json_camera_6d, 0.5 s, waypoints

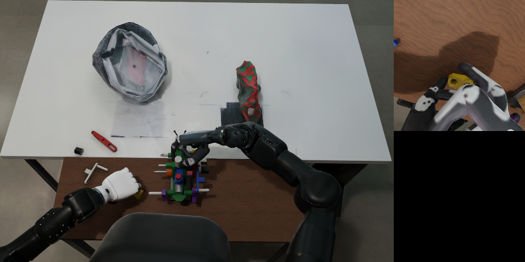R -56 91 1014, -68 73 -13, -72 -61 32, 18, tips -74 91 151, -80 133 160, -83 101 130, -110 121 131, -96 103 84. L -214 197 1115, 17 64 75, 83 -51 25, 35, tips 65 94 155, 70 150 160, 74 111 130, 101 133 132, 88 112 84. Camera 1102, 1 -49 -87
{"right": {"position": [-0.056, 0.091, 1.014], "rotation": [-0.156, -0.310, -0.938, -0.721, -0.613, 0.323], "gripper": 0.018, "thumb": [-0.074, 0.091, 0.151], "index": [-0.080, 0.133, 0.160], "middle": [-0.083, 0.101, 0.130], "ring": [-0.110, 0.121, 0.131], "little": [-0.096, 0.103, 0.084]}, "left": {"position": [-0.214, 0.197, 1.115], "rotation": [-0.539, -0.582, 0.609, 0.826, -0.507, 0.246], "gripper": 0.035, "thumb": [0.065, 0.094, 0.155], "index": [0.070, 0.150, 0.160], "middle": [0.074, 0.111, 0.130], "ring": [0.101, 0.133, 0.132], "little": [0.088, 0.112, 0.084]}}

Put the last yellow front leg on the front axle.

{"right": {"position": [-0.056, 0.091, 1.017], "rotation": [-0.170, -0.316, -0.933, -0.712, -0.616, 0.338], "gripper": 0.000, "thumb": [-0.074, 0.091, 0.151], "index": [-0.080, 0.133, 0.160], "middle": [-0.083, 0.101, 0.130], "ring": [-0.110, 0.121, 0.131], "little": [-0.096, 0.103, 0.084]}, "left": {"position": [-0.204, 0.163, 1.114], "rotation": [-0.441, -0.351, 0.826, 0.800, -0.571, 0.184], "gripper": 0.000, "thumb": [0.065, 0.094, 0.155], "index": [0.070, 0.150, 0.160], "middle": [0.074, 0.111, 0.130], "ring": [0.101, 0.133, 0.132], "little": [0.088, 0.112, 0.084]}}
